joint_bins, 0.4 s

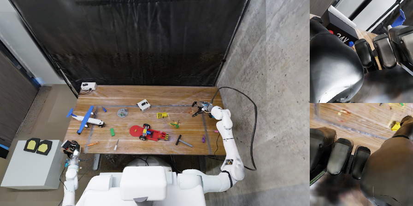R joints -51 -67 10 -101 -6 -1 48, 556 -375 246, -4 34 -94, -98 15 10, 86, tips -39 -113 240, -37 -216 241, -7 -144 142, 13 -146 138, 32 -150 128. L joints 96 35 -17 -81 154 26 8, 358 662 29, 49 87 -4, 87 -49 0, 79, tips -43 125 234, -44 218 234, -12 152 144, 5 158 133, 24 162 123. Camera -106 -29 1373, 55 -2 -83, -2 -100 2

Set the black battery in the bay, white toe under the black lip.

128 128 128 128 128 128 128 236 128 128 128 128 128 128 128 128 128 128 128 128 128 128 128 126 130 128 131 126 129 129 218 128 128 128 128 128 128 128 128 128 128 128 128 128 128 128
